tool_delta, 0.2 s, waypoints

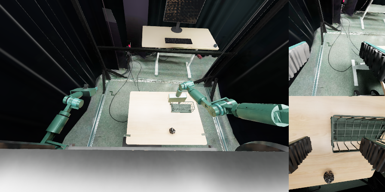R 326 902 417, 11 99 0, 99 -11 -1, 80. L -459 755 489, 2 68 73, 100 -2 0, 80. Base. Camera 1051, 2 88 48, 100 -2 0

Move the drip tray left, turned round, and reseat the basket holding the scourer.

R500498511500500500456 L500500500500500500500 B500500499
